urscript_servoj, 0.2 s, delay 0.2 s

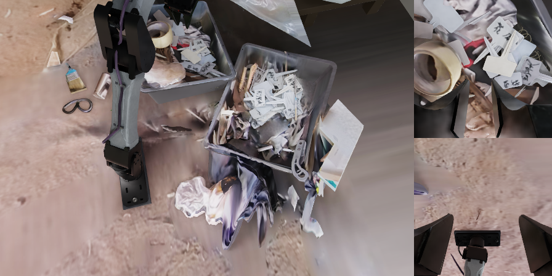R joints -12 86 110 -87 -5 -9, 277 -277 300, 45 0 -89, -2 -100 -2, 87. L joints 56 131 136 -82 0 5, 246 609 156, 12 19 -97, 78 -62 -2, 29. Camera 198 -13 772, 5 36 -93, 97 -22 -3
servoj([-0.2045, 1.5041, 1.9127, -1.5189, -0.0927, -0.1541]) # right
rq_move(0) # right
servoj([0.9813, 2.2825, 2.3806, -1.4393, -0.0015, 0.0918]) # left
rq_move(170) # left

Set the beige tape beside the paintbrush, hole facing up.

servoj([1.0990, 2.2711, 2.3509, -1.3890, -0.0616, -0.2775]) # left
rq_move(167) # left
